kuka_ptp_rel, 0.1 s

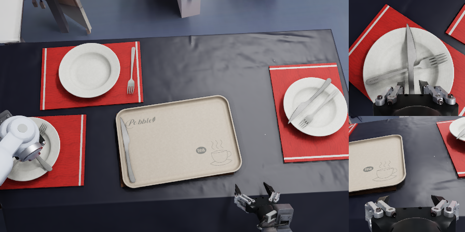R joints -113 68 30 139 34 -34 17, 301 -220 35, 74 5 -67, -4 -99 -12, 90. L joints -31 -22 82 -95 -153 21 -66, 481 434 58, 18 20 -96, 56 -82 -6, 31. Camera 103 38 1225, 35 -4 -93, -12 -99 0

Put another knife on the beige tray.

L: PTP_REL {A1 0.12, A2 -0.10, A3 0.02, A4 0.15, A5 0.04, A6 -0.07, A7 0.13}
L: GRIP(28.1)
